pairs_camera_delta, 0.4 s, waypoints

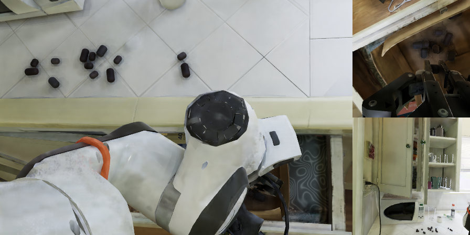R 131 113 775, 25 33 91, -82 -42 38, 16. Camera 711, -26 -30 -92

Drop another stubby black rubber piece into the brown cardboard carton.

position x=+9 y=-7 z=+3 rotation rx=+1.3 ry=-0.1 rz=-1.5 grip=-16
